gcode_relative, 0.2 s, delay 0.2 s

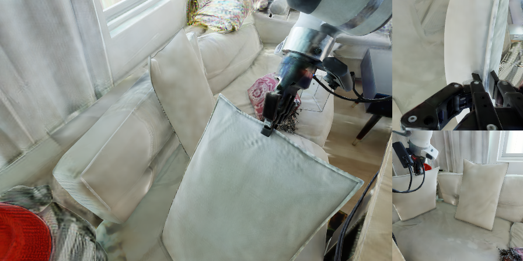R 406 159 465, 1 61 -80, 12 79 60, 16. Camera 278 544 845, 48 -54 -69, -78 -62 -5

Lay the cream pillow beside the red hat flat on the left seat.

G91 G1 X-6.4 Y-41.3 Z-35.8 A3.7 B-0.7 C0.0 S0.0
